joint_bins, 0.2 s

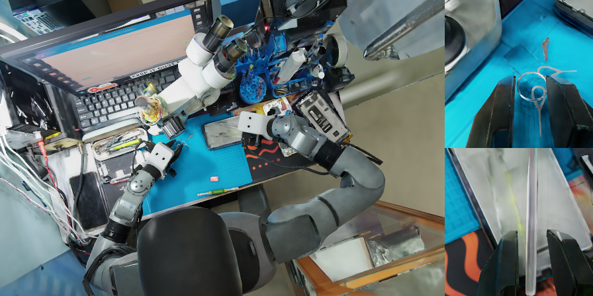R joints -23 -69 34 -20 32 35 33, 217 -163 40, 22 45 -87, 89 -46 -1, 18. L joints -10 44 -33 -19 -24 24 -14, 230 44 23, 49 -67 -56, -80 -60 1, 19. Camera 161 -55 851, 3 -3 -100, -28 -96 2

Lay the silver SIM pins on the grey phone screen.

138 124 128 124 125 110 130 55 130 128 127 124 128 129 130 16
